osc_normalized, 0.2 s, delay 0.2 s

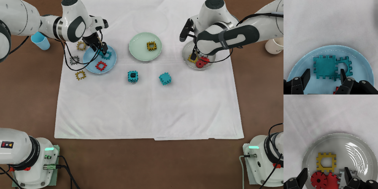R 499 -249 59, -1 0 -100, 90 -44 0, 75. L 542 269 25, -7 -16 -98, -47 -87 17, 64. Camera -86 26 1031, 34 1 -94, -1 -100 -2

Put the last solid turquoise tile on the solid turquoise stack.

[0.000, 0.000, 0.000, 0.000, 0.000, 0.000, -0.68, 0.008, 0.001, 0.011, 0.000, 0.003, -0.007, 0.33]
